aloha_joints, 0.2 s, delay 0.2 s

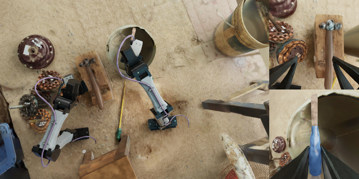R joints 24 114 132 -74 9 47, 446 -136 325, 57 9 -82, -33 -89 -32, 26. L joints -26 82 75 -59 -13 -38, 313 201 226, 46 4 -89, 23 -97 8, 89. Camera 194 -124 1305, 5 -2 -100, -13 -99 1
[-0.453, 1.431, 1.309, -1.032, -0.234, -0.656, 0.99, 0.424, 1.991, 2.304, -1.289, 0.153, 0.822, 0.29]

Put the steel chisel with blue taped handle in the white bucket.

[-0.453, 1.431, 1.309, -1.033, -0.234, -0.656, 1.00, 0.394, 2.177, 2.331, -1.416, -0.042, 0.657, 0.00]
